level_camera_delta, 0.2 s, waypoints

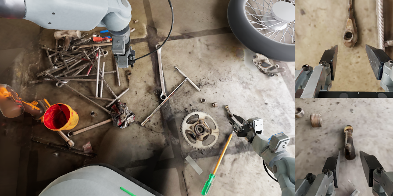R 406 691 125, -16 67 73, 98 0 22, 31. L -100 645 366, 0 100 -8, -100 0 -1, 41. Camera 704, 0 95 30, 100 0 0

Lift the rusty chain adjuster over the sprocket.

R500500500500500500501 L499503500500500500501
